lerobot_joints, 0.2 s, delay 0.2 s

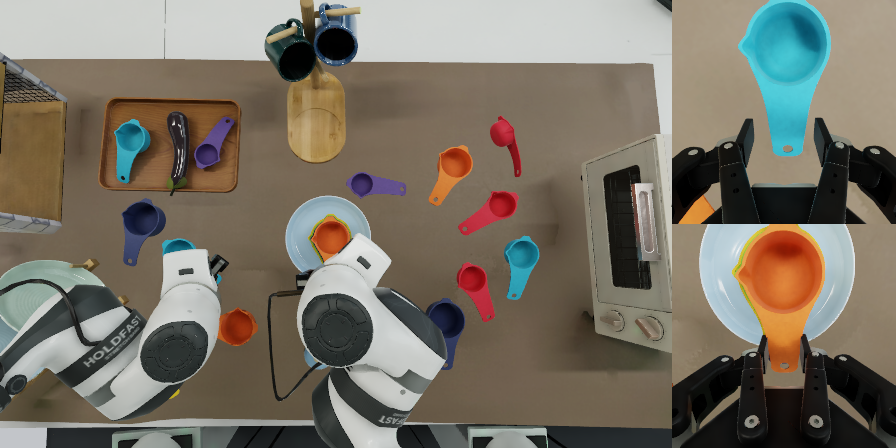R joints 23 12 20 -119 -15 136 50, 444 -4 80, 14 2 -99, 8 -100 -1, 34. L joints -17 -6 -12 -148 34 143 -102, 434 272 31, 21 27 -94, 77 -64 -1, 55. Camera 461 -5 753, 11 0 -99, 0 -100 0
{"right_j1.pos": 23.3, "right_j2.pos": 11.8, "right_j3.pos": 20.0, "right_j4.pos": -119.2, "right_j5.pos": -14.5, "right_j6.pos": 135.8, "right_j7.pos": 49.6, "right_grip.pos": 39, "left_j1.pos": -17.4, "left_j2.pos": -5.7, "left_j3.pos": -11.6, "left_j4.pos": -147.6, "left_j5.pos": 33.7, "left_j6.pos": 143.4, "left_j7.pos": -102.5, "left_grip.pos": 62}

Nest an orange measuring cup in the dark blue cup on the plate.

{"right_j1.pos": 23.5, "right_j2.pos": 13.4, "right_j3.pos": 19.8, "right_j4.pos": -118.1, "right_j5.pos": -15.3, "right_j6.pos": 136.1, "right_j7.pos": 49.9, "right_grip.pos": 0, "left_j1.pos": -16.3, "left_j2.pos": -4.0, "left_j3.pos": -12.0, "left_j4.pos": -147.4, "left_j5.pos": 36.5, "left_j6.pos": 145.3, "left_j7.pos": -104.9, "left_grip.pos": 62}
